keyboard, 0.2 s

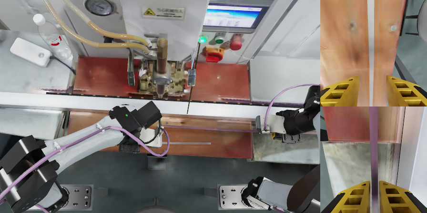R 383 821 170, -17 99 1, 4 0 100, 7. L -85 852 144, -1 100 0, -3 0 -100, 33. Camera 877, 1 95 30, 100 -1 0

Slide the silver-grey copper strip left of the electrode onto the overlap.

R> x7 L> f9 w1 x1
